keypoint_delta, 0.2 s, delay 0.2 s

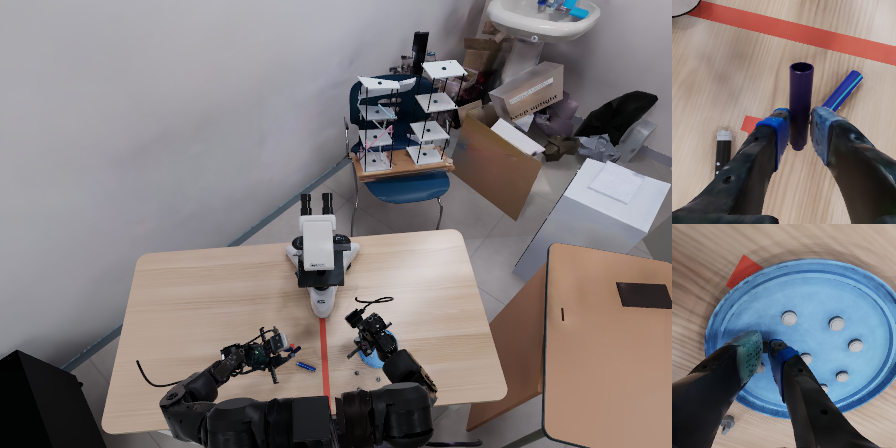R 74 1270 387, -1 100 1, 79 0 62, 8. L -161 1218 358, 70 66 27, 35 1 -94, 13. Camera 1285, -2 83 56, 100 2 0

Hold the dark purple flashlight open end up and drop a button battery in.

R500500500503500503496500498 L520524487521446549526446523
